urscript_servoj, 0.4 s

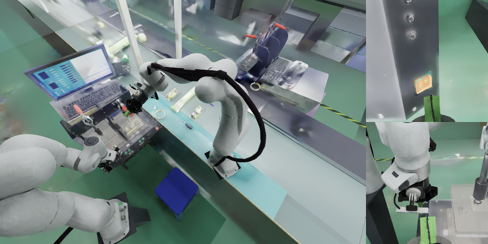R joints 21 15 6 -117 78 105 -128, 419 85 287, -37 88 -29, 92 39 -1, 0. L joints -41 -2 34 -171 37 160 28, 270 350 6, -6 18 -98, -94 -34 0, 0. Camera -204 11 1035, 47 -24 -85, -45 -89 0
servoj([0.3637, 0.2630, 0.0998, -2.0379, 1.3558, 1.8383, -2.2359]) # right
rq_move(255) # right
servoj([-0.7141, -0.0384, 0.5922, -2.9862, 0.6463, 2.7978, 0.4897]) # left
rq_move(254) # left

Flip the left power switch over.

servoj([0.3598, 0.3014, 0.0950, -2.0311, 1.3871, 1.8741, -2.2760]) # right
rq_move(254) # right
servoj([-0.7087, -0.0943, 0.5905, -3.0115, 0.6752, 2.7707, 0.4592]) # left
rq_move(255) # left
